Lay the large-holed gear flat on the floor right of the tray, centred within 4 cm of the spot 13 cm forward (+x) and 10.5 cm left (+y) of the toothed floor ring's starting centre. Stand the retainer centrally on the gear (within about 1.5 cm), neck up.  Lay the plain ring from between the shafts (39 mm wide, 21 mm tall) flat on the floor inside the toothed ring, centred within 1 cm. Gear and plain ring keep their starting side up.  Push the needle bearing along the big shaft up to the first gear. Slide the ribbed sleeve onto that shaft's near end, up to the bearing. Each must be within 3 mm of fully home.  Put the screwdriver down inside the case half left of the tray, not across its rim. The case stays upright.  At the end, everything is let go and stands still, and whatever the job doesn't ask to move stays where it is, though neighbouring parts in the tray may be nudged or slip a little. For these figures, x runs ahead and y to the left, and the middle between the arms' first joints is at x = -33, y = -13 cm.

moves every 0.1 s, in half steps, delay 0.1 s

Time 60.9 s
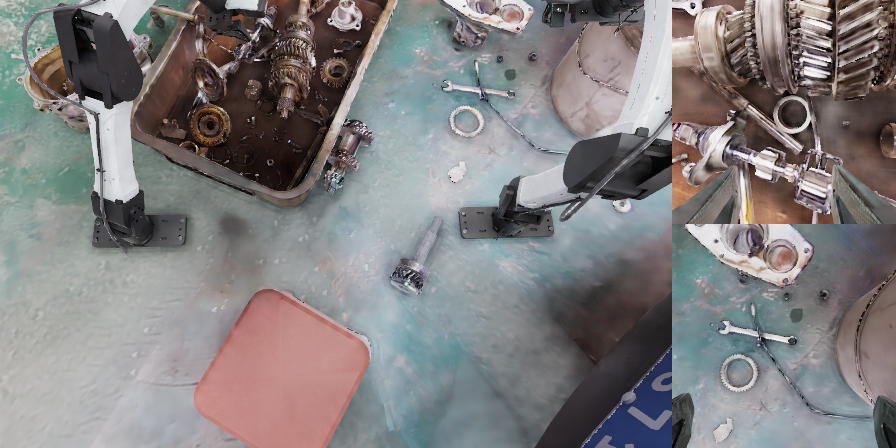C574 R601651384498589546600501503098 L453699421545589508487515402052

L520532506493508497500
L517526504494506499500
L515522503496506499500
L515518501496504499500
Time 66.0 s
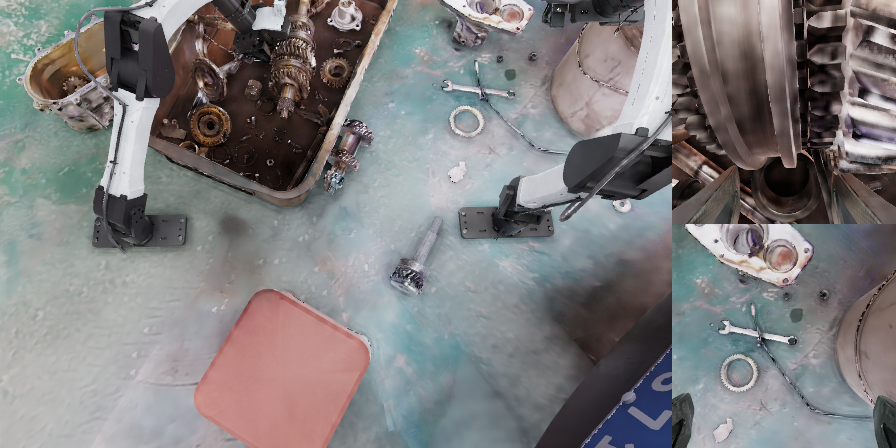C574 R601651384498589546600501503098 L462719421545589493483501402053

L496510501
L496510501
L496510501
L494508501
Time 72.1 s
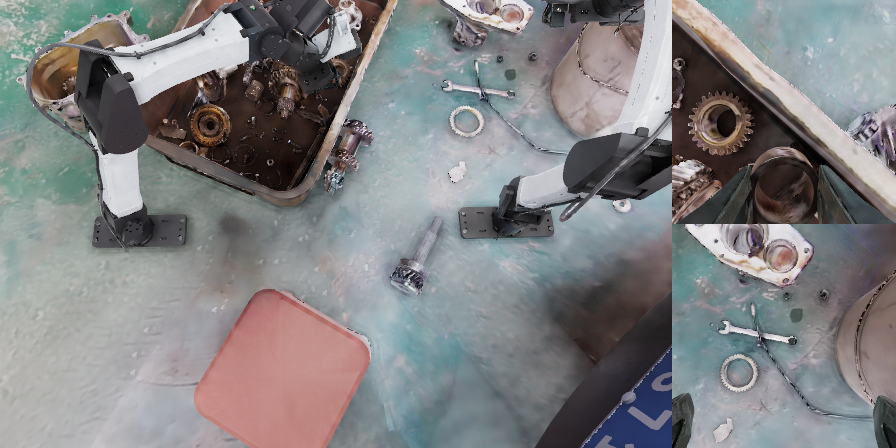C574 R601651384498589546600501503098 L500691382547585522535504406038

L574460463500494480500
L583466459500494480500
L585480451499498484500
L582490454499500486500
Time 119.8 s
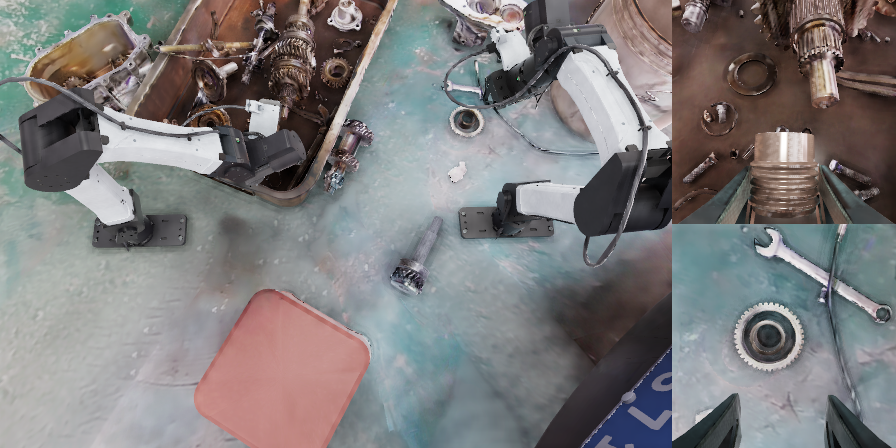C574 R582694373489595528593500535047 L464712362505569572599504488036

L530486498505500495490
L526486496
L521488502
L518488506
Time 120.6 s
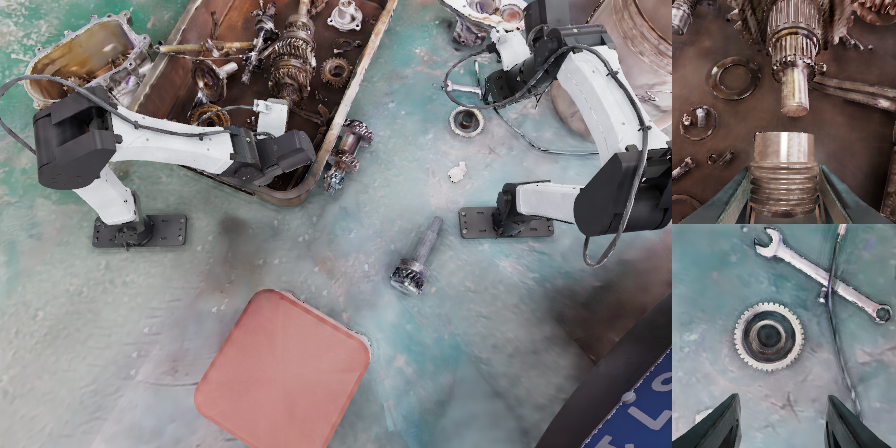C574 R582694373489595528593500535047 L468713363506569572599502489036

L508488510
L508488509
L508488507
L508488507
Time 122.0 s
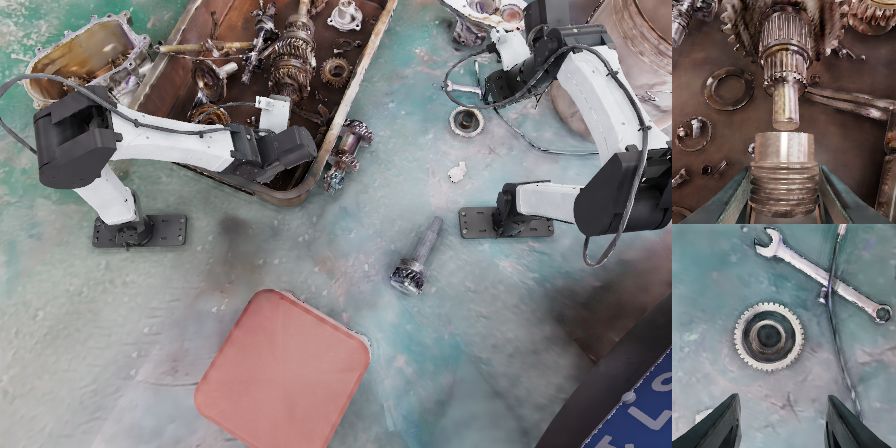C574 R582694373489595528593500535047 L469711364507568573599502489036

L503506522
L500514520
L502518520
L504516518
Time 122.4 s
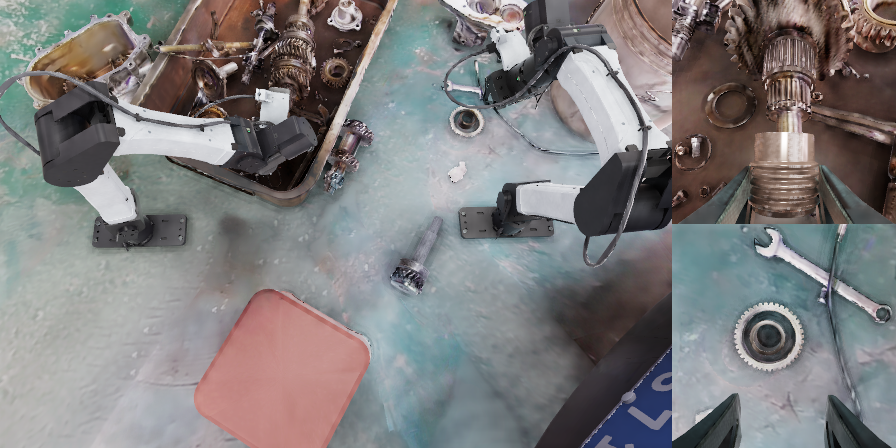C574 R582694373489595528593500535047 L470711369506566575600501490036

L504514518495502503490
L505512515495504503490
L506510517
L504504518
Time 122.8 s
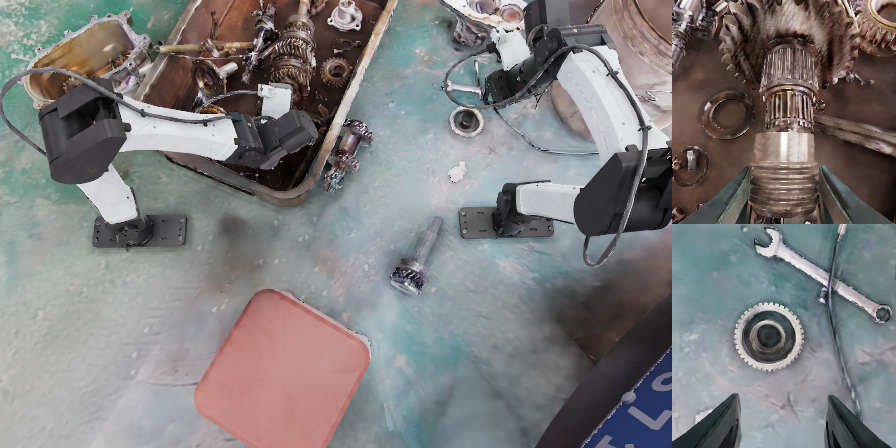C574 R582694373489595528593500535047 L470712372506567574599502490036

L503498512
L500494510
L500490508
L500492510
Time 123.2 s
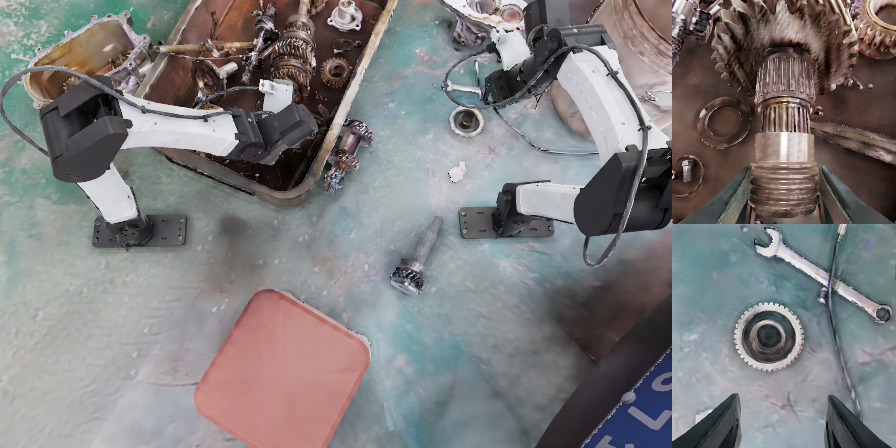C574 R582694373489595528593500535047 L471712373507568573599502488036

L501494514
L501494516496496499490
L501494516490496500490
L501496516484498499490
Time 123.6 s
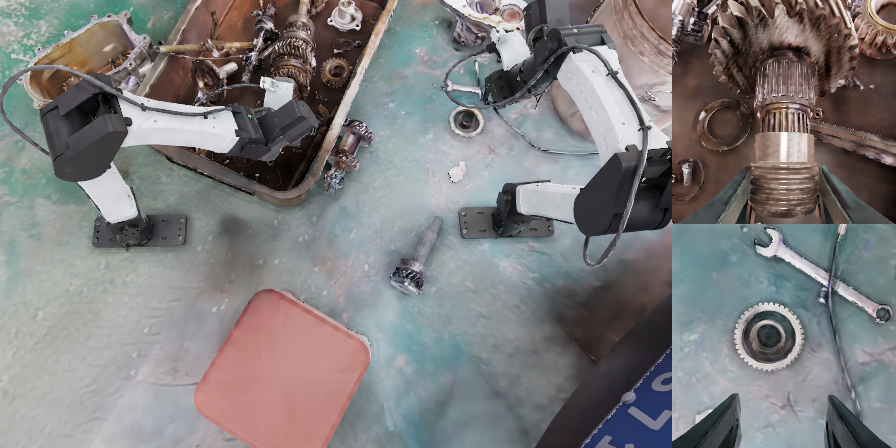C574 R582694373489595528593500535047 L471712374506570571599503488036

L501496514479498498490
L501496514480498500490
L503498512480498500490
L501500516487496499490
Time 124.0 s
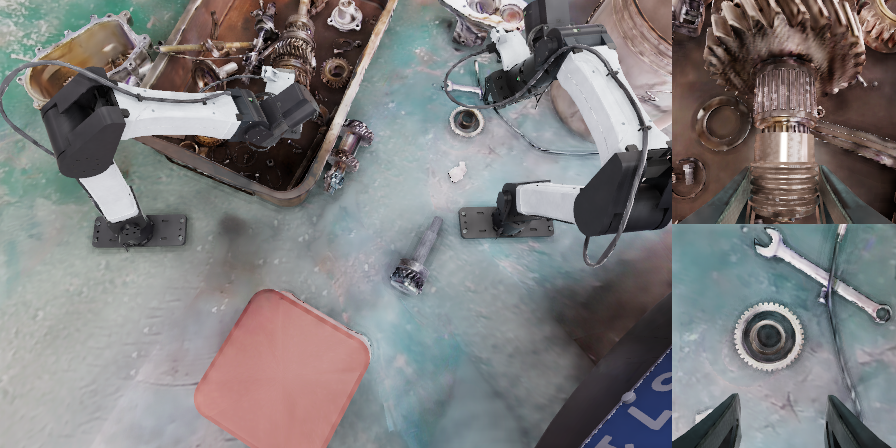C574 R582694373489595528593500535047 L471711375505578562599503488036

L502502518491498498490
L501502516
L501500514
L501500512
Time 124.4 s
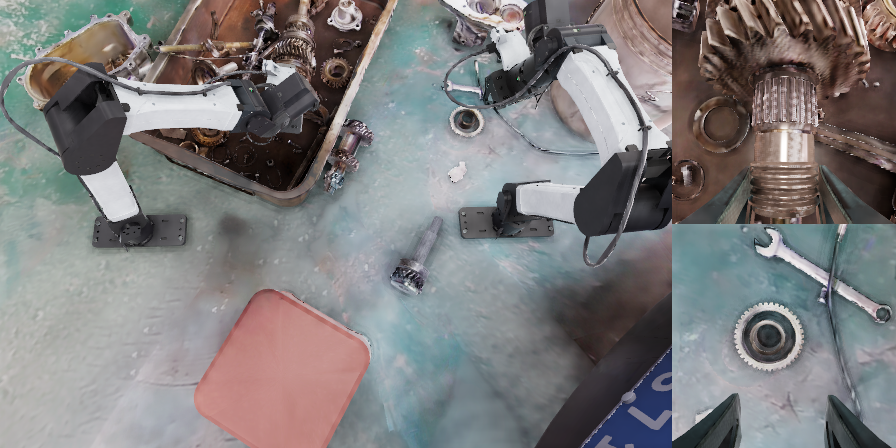C574 R582694373489595528593500535047 L471711376505581558599502488036

L501500512
L501500512
L501500512
L501500512
L501500512
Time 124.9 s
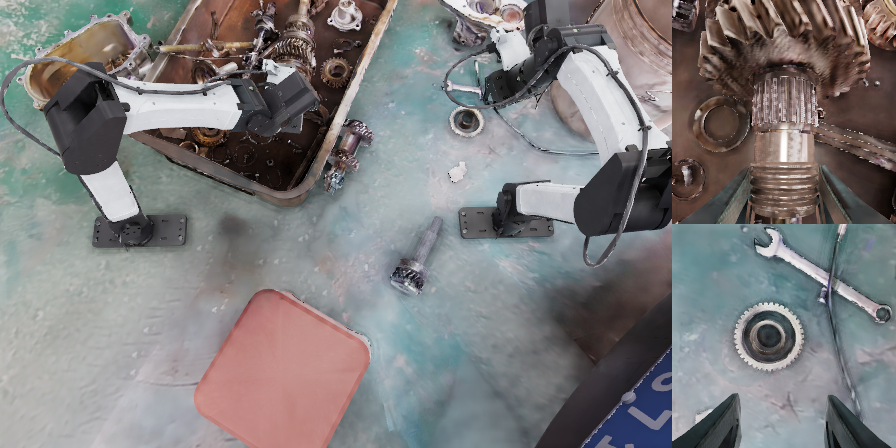C574 R582694373489595528593500535047 L471711376505581558599502488036

L501500512
L501500512
L501500512
L501500512
L501500512
L501500512
L500500508
L501500506
L501500504
L502500502
R489498504500498500500 L500500502502496500538
R477494507500494502500 L500500502502496500538
R451486519500486502511 L502492498500498500522
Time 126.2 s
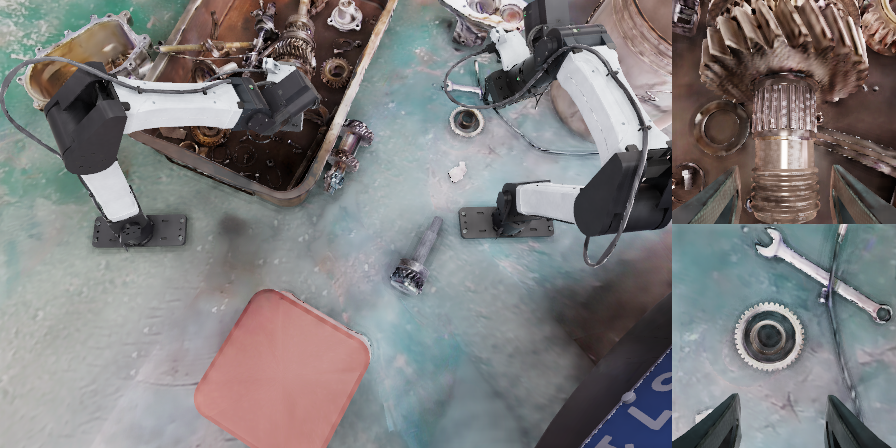C574 R582694373489596527593500536047 L471710378505581559599502489062

R431478529503482503511 L500490490
R429476530505482503506 L501486485
R429478530505484503512 L499478484
R423474533505482503512 L501470484
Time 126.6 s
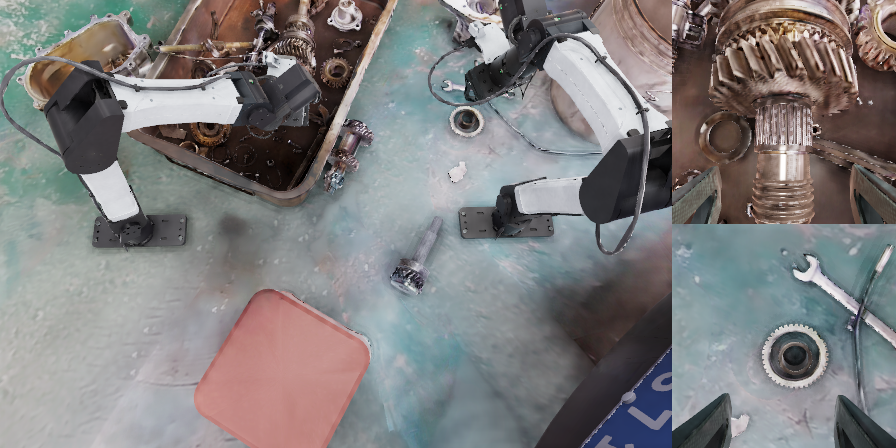C574 R572692376485595526588501547060 L472707379504580560599503490073

R418474536505480503506 L502462483
R439480530505486503500 L503466485
R438480528505486503511 L494462473495502495500
R431478531505484503511 L488454462493502495500
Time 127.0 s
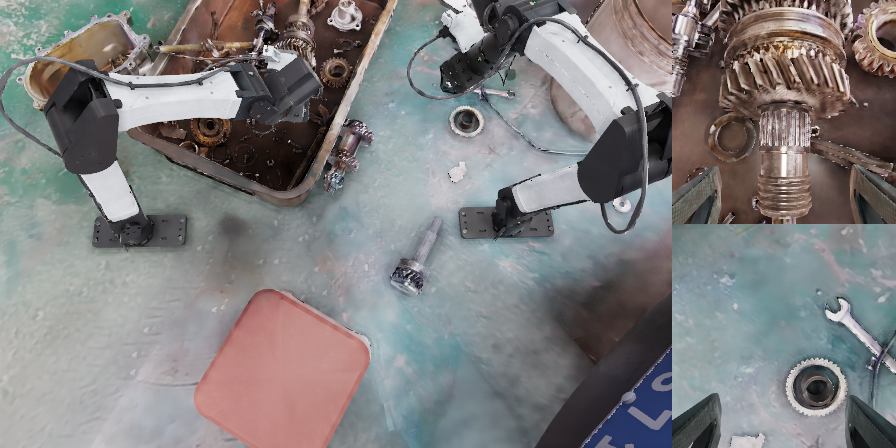C574 R560689380481595525583501556071 L472704379502581559599505490073

R417474534505480505506 L484444454490502494500
R438482526505486503500 L495454460492502491500
R438484524505484503512 L491458449488502490500
R428484528505480503512 L481460432482502494500
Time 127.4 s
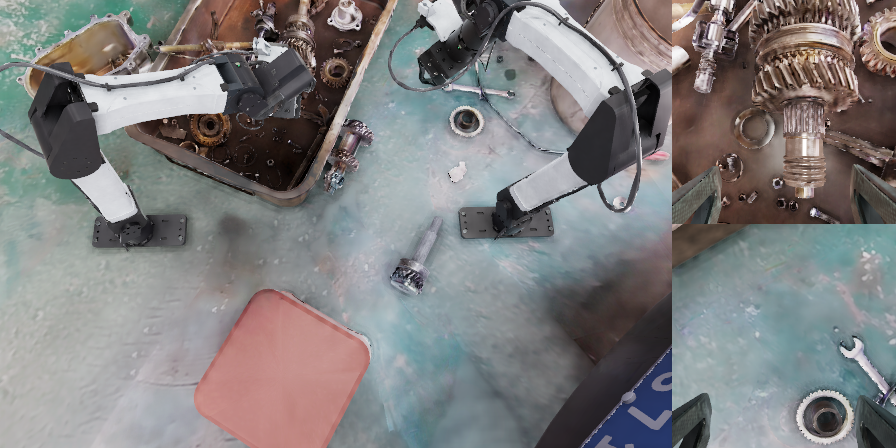C574 R550686385478594525577501564082 L467696376500582558599506491073

R415482533503476503506 L477452421480504492500
R435488522502480502500 L494458434485504487500
R435496520500478500500 L499464437485504487500
R427500520500472500500 L492474434484504491500
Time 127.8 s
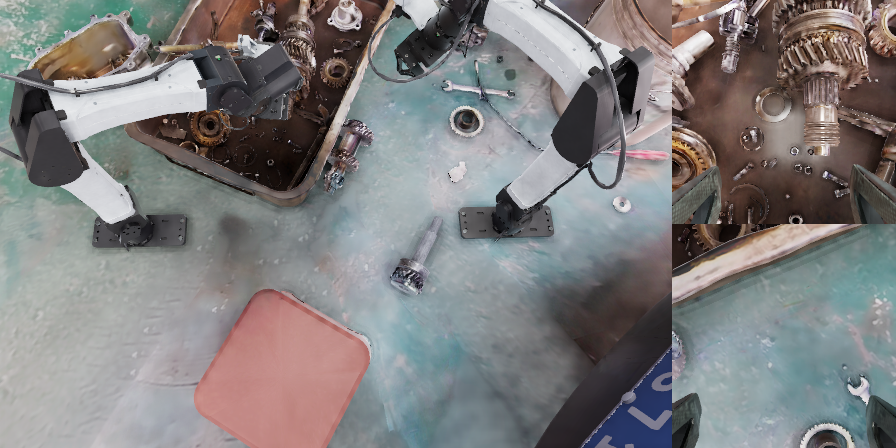C574 R539684390475594525571500571090 L462689370500585553599506491073

R411504525500468500500 L489472429482504494500
R434508514498474500500 L496476442486504491500
R434510514498472500500 L505484456490504490500
R430508515498472500500 L506496464490504492500
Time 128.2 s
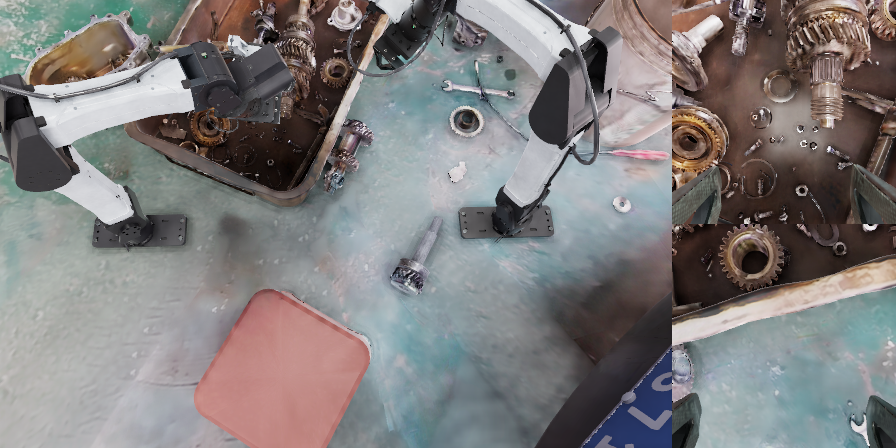C574 R528684394473594522562499579090 L460685365500587549599505491073

R424510517498470500500 L507502466490504494500
R433514511496472501500 L505502466490504494500
R452510506496478501500 L505500466491504496500
R460506505498482500500 L502502473493504495500
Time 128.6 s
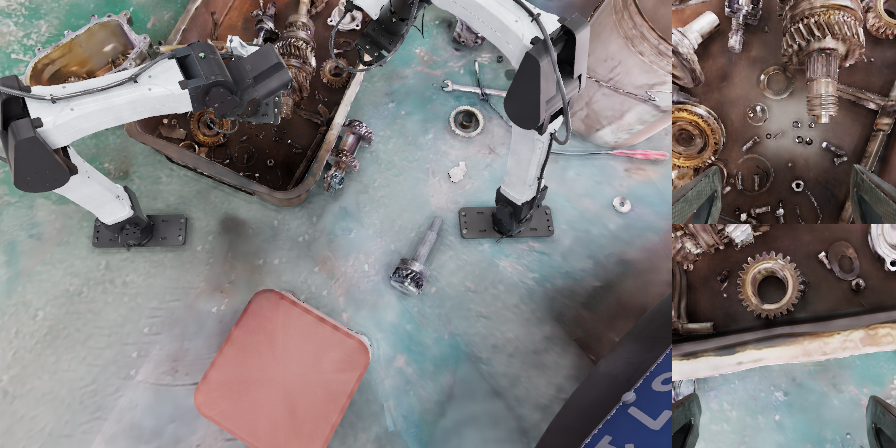C574 R519686398472594518552499585090 L460685364501588548599504490073

R462506502498482502500 L502502483495502497500
R460508503498484502500 L498506490
R465510499496484501500 L497508495
R469510499496486501500 L495508497
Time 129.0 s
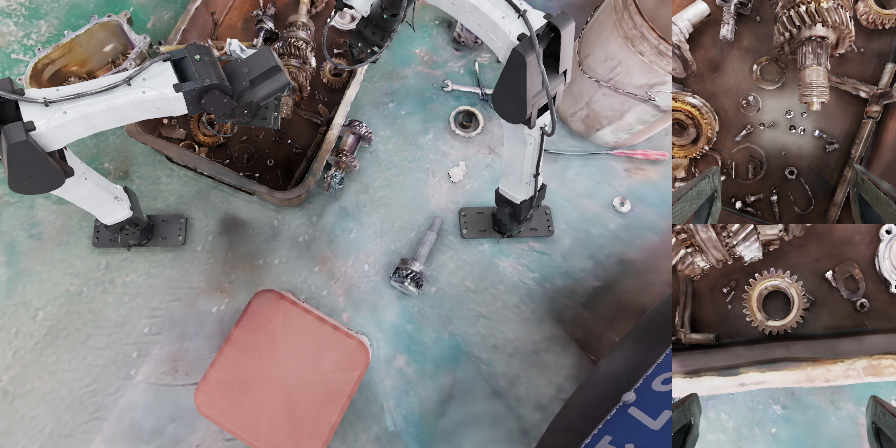C574 R514686400471594516547499588090 L461684361504589546599501489073

R469508499496486501500 L496508499
R469508499498486500500 L496506499
R469508499498488502500 L498504498
R474510495497490503500
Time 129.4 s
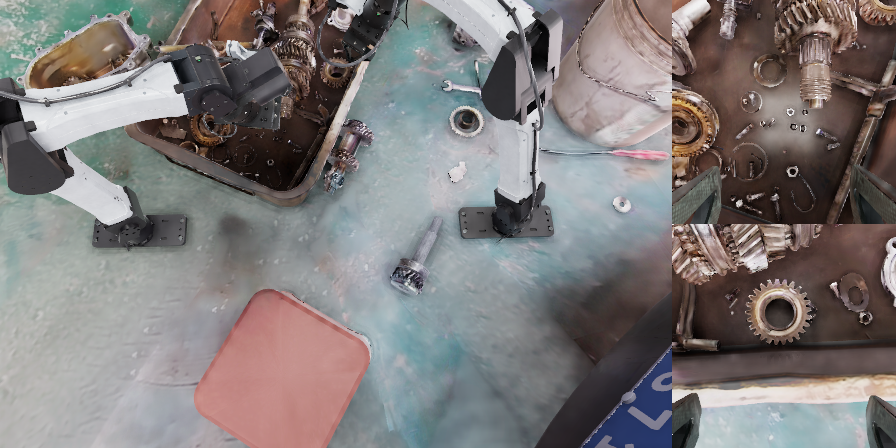C574 R511687401471595515543499590090 L461685361504589545599501489073

R480508494496492501500
R484506493496492501500
R487506495498492500500
R486508493498494502500
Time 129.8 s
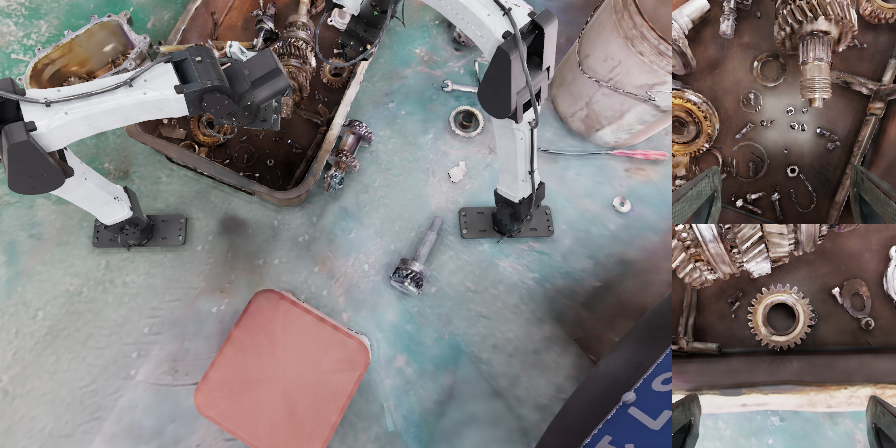C574 R510687401471595514542499591090 L461685361504589545599502489073

R486508493496494501500
R489508494
R491506498
hold
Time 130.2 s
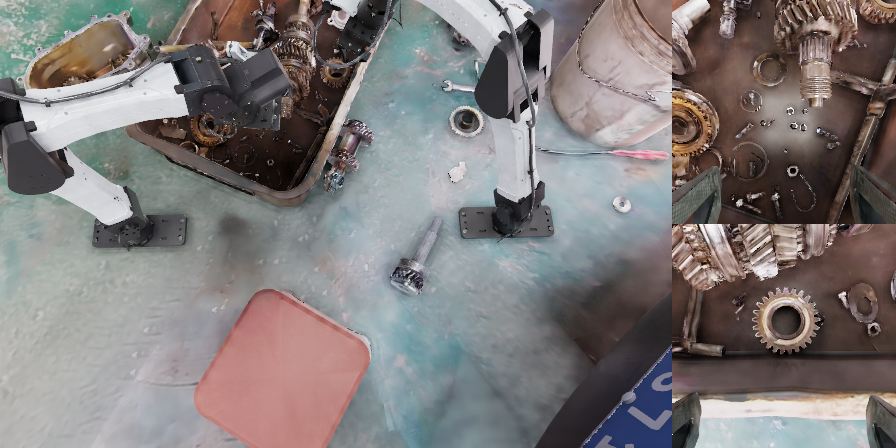C574 R509688401470595512540501592090 L461685361504589545599502489073

hold
hold
hold
hold
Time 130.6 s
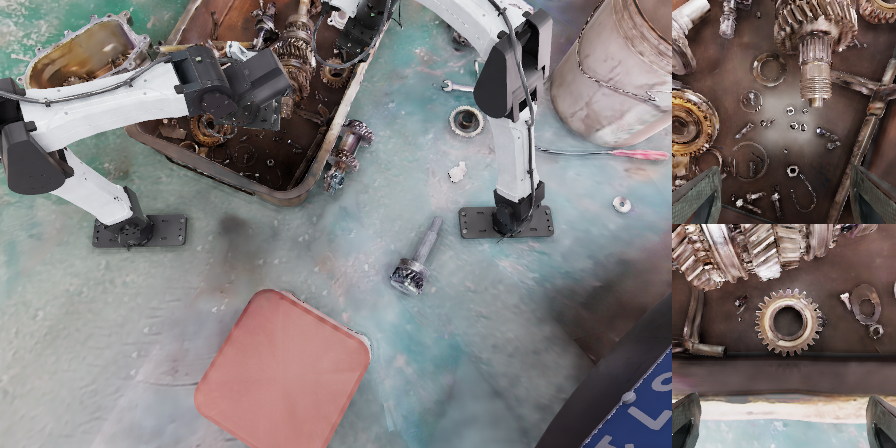C574 R509688400470595512539501592090 L461685361504589545599502489073

hold
R489518504
R476534511
R462556521499500496500
R454568524
R466552522
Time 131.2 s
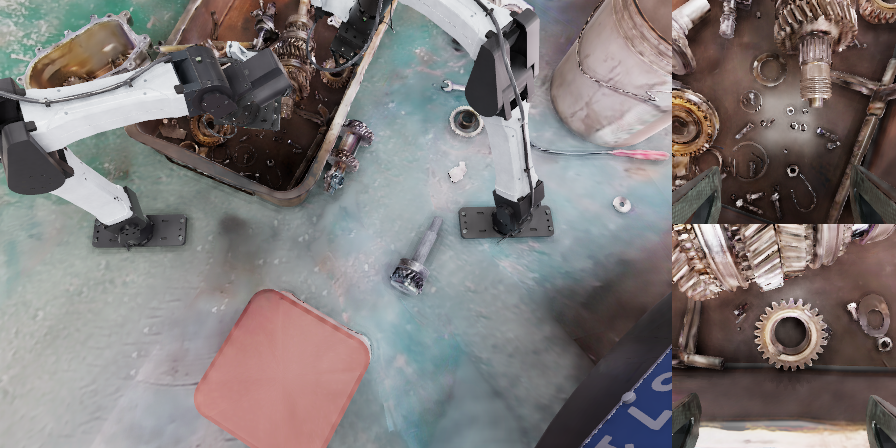C574 R504693402471595510537502593090 L461685361504589545599502489073

R474550520501506496500
R476548524501506496500
R482534522503508495500
R495544513501506494500
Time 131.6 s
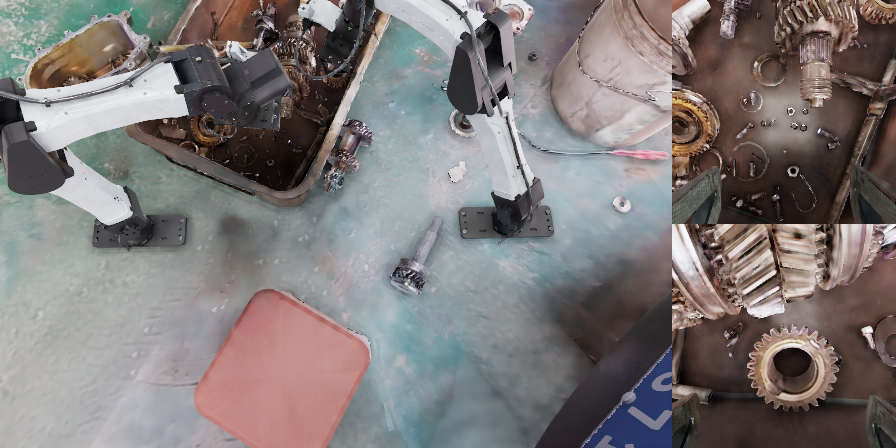C574 R499702404472596508536503593090 L461685361504589545599502489073

R500542510503506493500
R502534510503506495500
R509542502498506490500
R512550499495506487500
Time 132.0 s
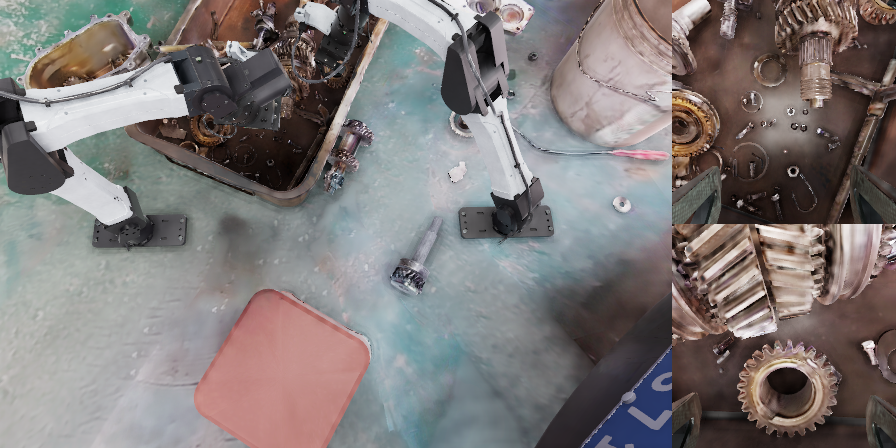C574 R497706405472596510536501593090 L461685361504589545599502489073

R512552499495506487500
R511544502497506488500
R511526502498506492500
R509522504501506494500
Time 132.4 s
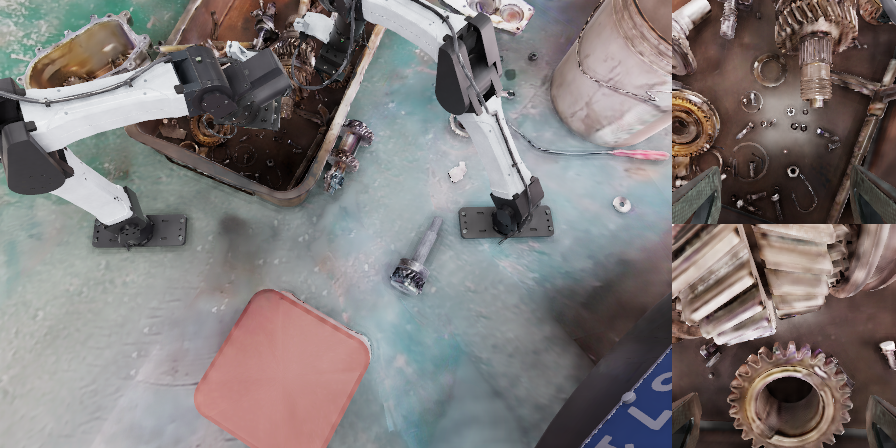C574 R497712405477597507536502593090 L461685361504589545599502489073

R509524504501506496500
R509528502501506496500
R512534499499506494500
R514534497498506492500
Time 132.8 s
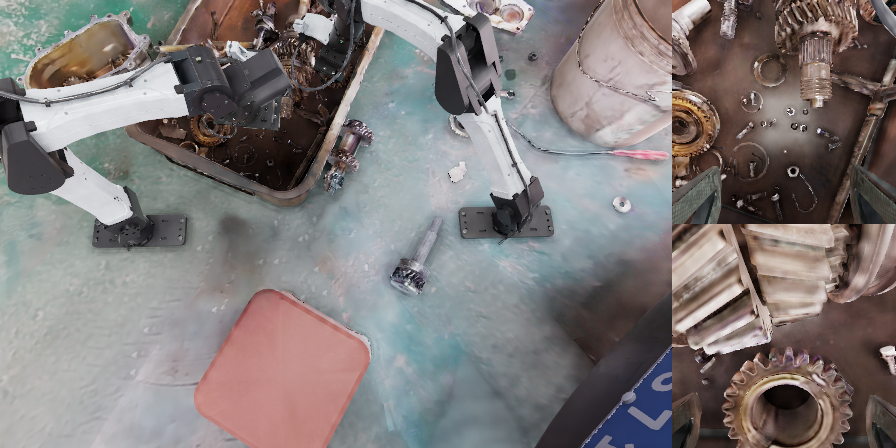C574 R497713405476597508536501593090 L461685361504589545599502489073

R512528499499506494500
R512526499499506494500
R512524499499506494500
R512522499499506494500
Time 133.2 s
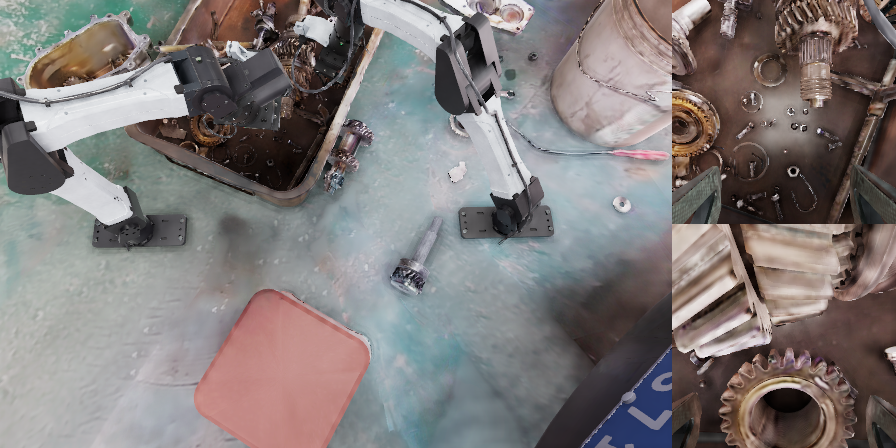C574 R497714405476597508537501593090 L461685361504589545599502489073

R512522499499506494500
R510518500499506494500
R506510501
R504506501
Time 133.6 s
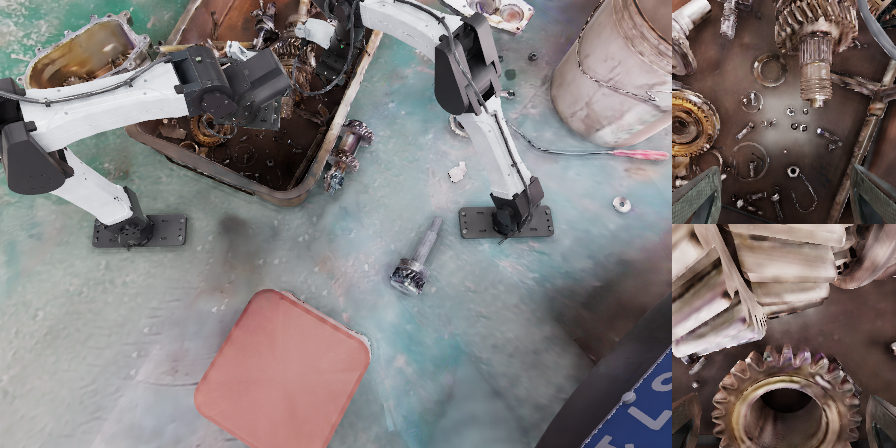C574 R498716405479597508538501592090 L461685361504589545599502489073

R502504500
hold
hold
R500502498498500500460
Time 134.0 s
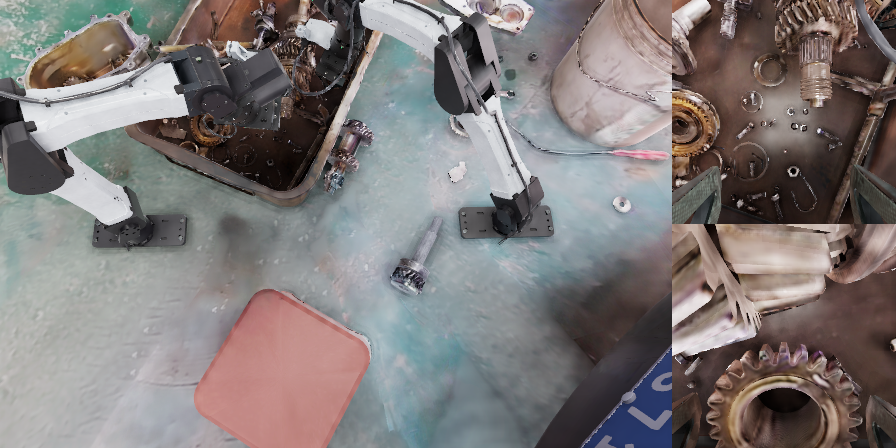C574 R499717405479598508540500592090 L461685361504589545599502489073

R500502500500500500460
R500500498498498502460
R500500498498498502460
R500500498498498500460
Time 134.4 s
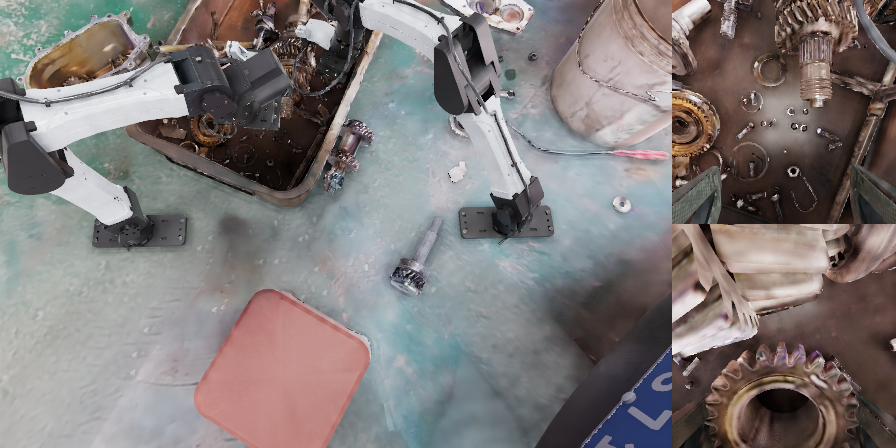C574 R499717405480598509540500592075 L461685361504589545599502489073

R500490498500498502490
R500478498501498506490
R502452498502500510490
R502428498503500514490
R500392498506498519490
R498356498509498525490
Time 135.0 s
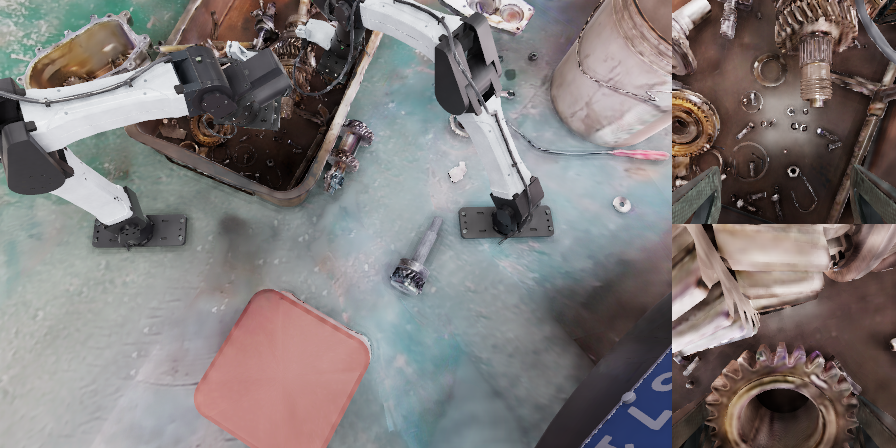C574 R499717405479597508540500592075 L461685361504589545599502489073

R492358502511498524490
R486316511520498535490
R485324517521500532490
R484336522523500532490
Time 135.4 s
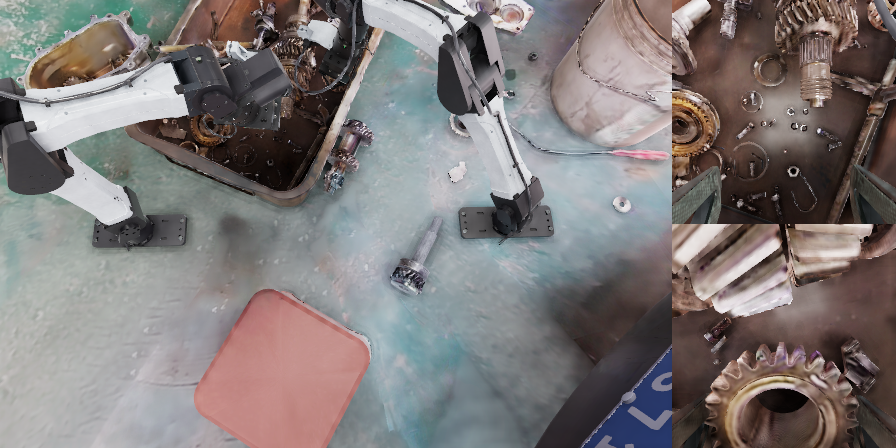C574 R500713401479598503538505592075 L461685361504589545599502489073

R487356525522502528490
R493330522524502534490
R493336522523502532490
R492342520523502530490
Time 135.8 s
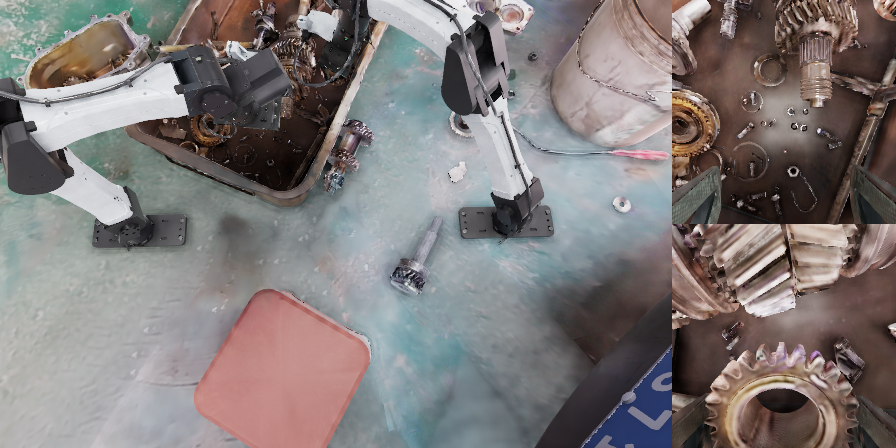C574 R499707402475597505538505592075 L461685361504589545599502489073

R490354521522502528490
R508334517523502532490
R510342516523502530490
R507348515522502528490
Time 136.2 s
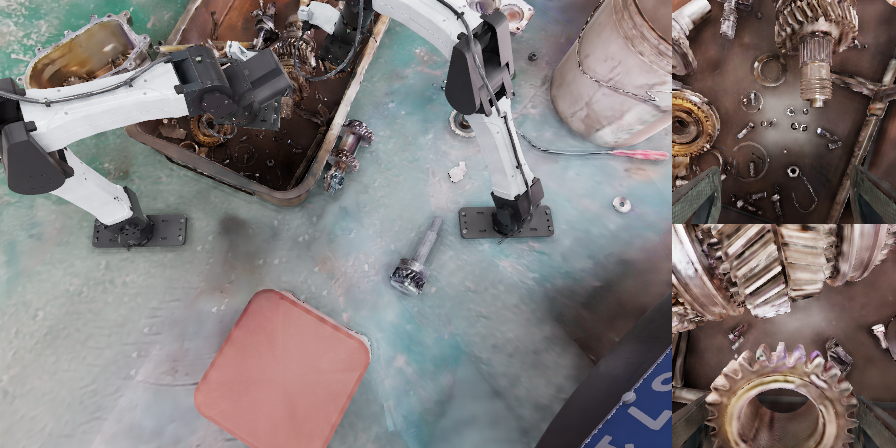C574 R499702403471596507539505592075 L461685361504589545599502489073

R519332510523500530490
R514352507520498526490
R539356510520498524490
R561360515521498522490
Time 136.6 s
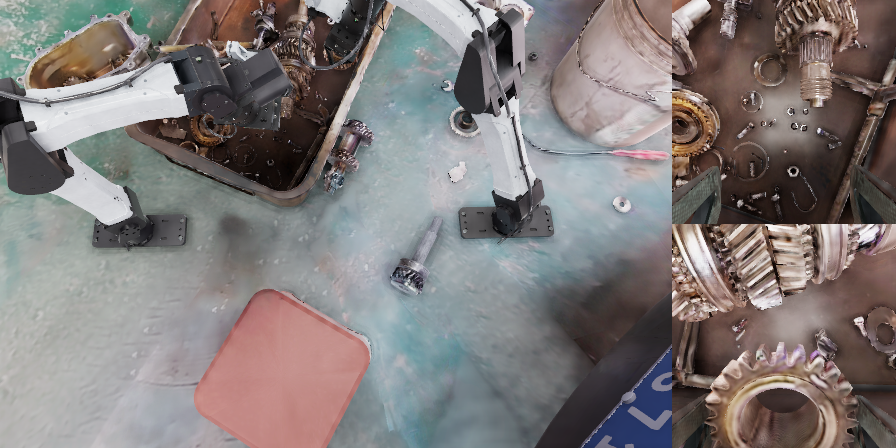C574 R502695403468594508540505592075 L461685361504589545599502489073

R554370511519498520490
R557380508518498519490
R562396503516494517490
R577404498515494513490
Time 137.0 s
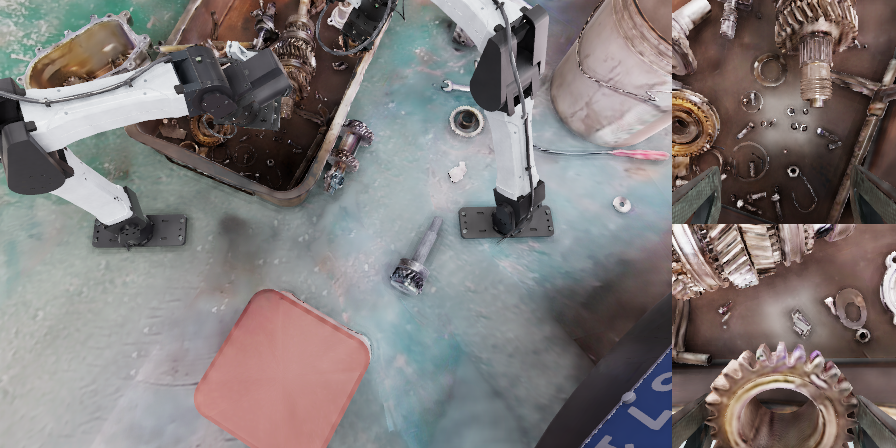C574 R511689406467594510541505591075 L461685361504589545599502489073

R588404501515494511490
R568402504517494513490
R564404502519494514490
R567408500517492513490
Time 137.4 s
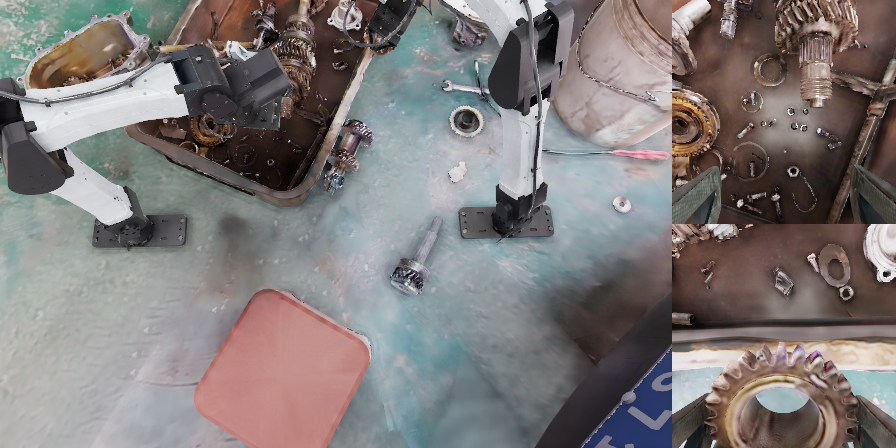C574 R524688407469595508542506590075 L461685361504589545599502489073

R579412497517492511490
R564412502519494512490
R566416502519494510490
R569422497516492509490
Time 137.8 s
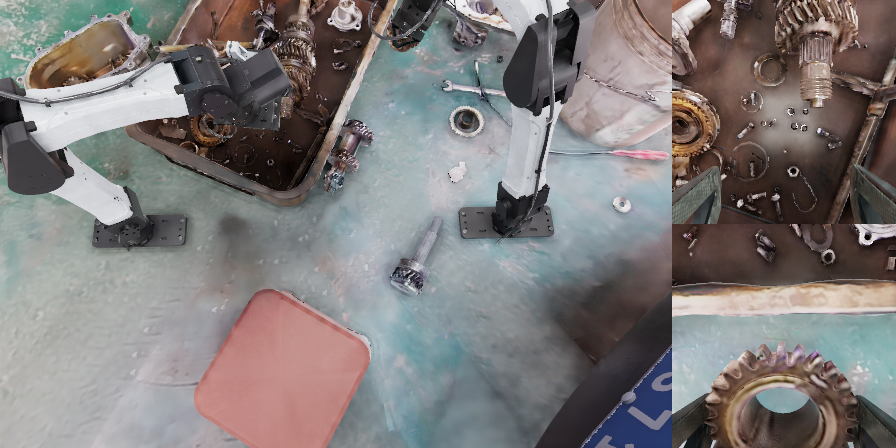C574 R536687408470595507542506590075 L461685361504589545599502489073

R575428496516492507490
R567452500517492504490
R555476500517492502490
R531470500517492504490
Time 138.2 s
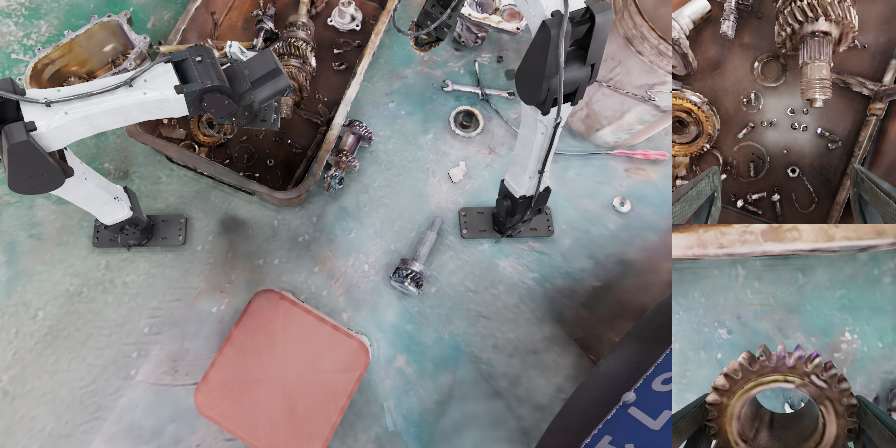C574 R547689408472596504542508591075 L461685361504589545599502489073

R513484501517494502490
R503494505519496502490
R501506504516496501490
R502510502514498497490
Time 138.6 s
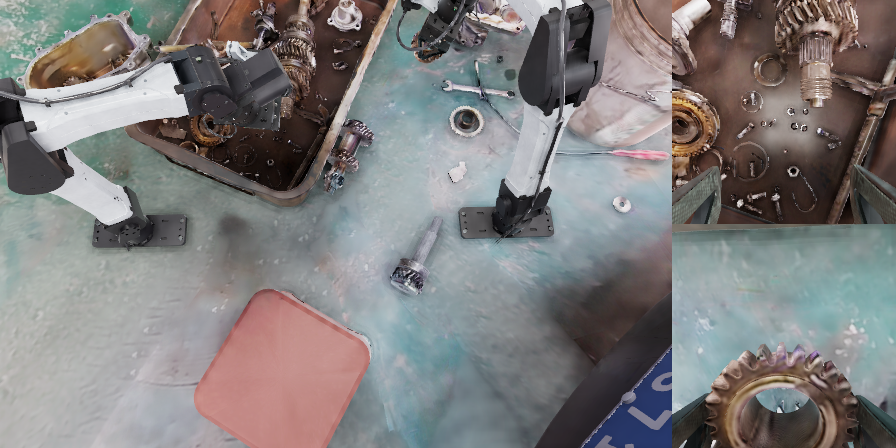C574 R550698408475597503540507591075 L461685361504589545599502489073

R498516509514498497490
R493514508512498497490
R491516506510498498490
R491518508508498498490
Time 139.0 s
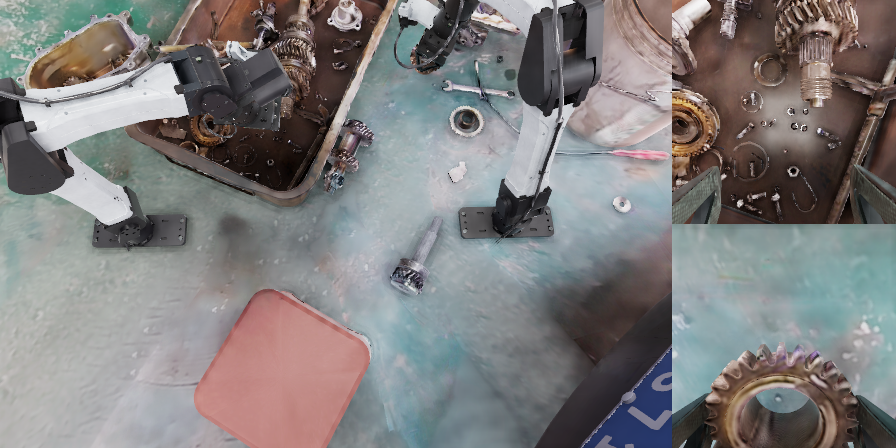C574 R550707407478597505540504592075 L461685361504589545599502489073

R494518510506500499490
R494512510
R492502512507500503490
R490494512509500504490
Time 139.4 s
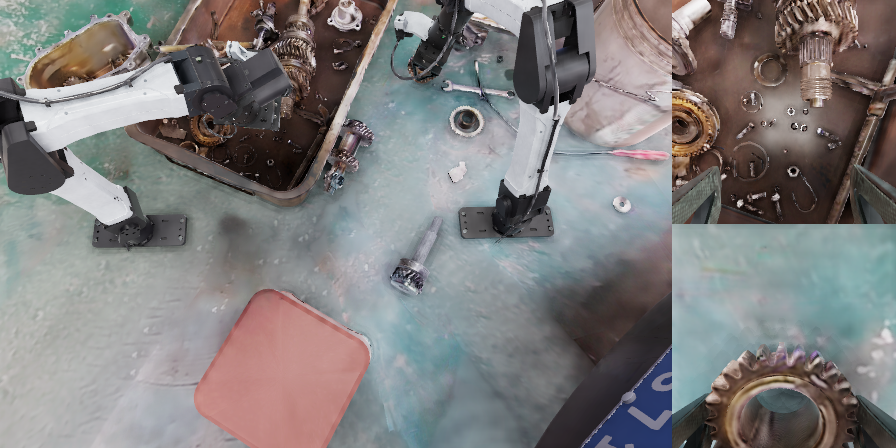C574 R550715407480598504539504592075 L461685361504589545599502489073

R490490512509500504490
R492488512507500505490
R492488512507500505490
R492486512507500505490
